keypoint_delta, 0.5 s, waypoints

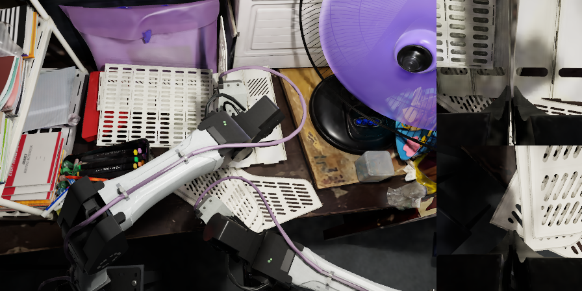R 31 777 65, -35 88 33, 66 -3 76, 0. L 24 678 296, -8 78 62, 99 2 11, 3. Camera 821, 0 93 37, 100 0 0

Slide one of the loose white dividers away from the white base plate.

R588454572552504533564504513 L500500500495500500504500501
